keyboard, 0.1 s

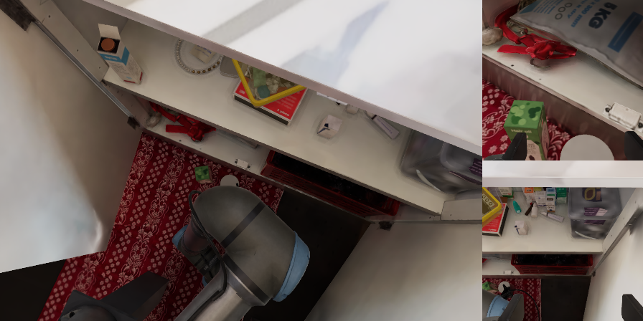R 268 293 -125, 20 85 49, 93 0 -38, 88. L -58 1047 92, -20 55 81, 97 1 23, 87. Camera 1253, 0 98 18, 100 0 0

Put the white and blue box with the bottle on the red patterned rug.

L> a9 r26 w5 q3
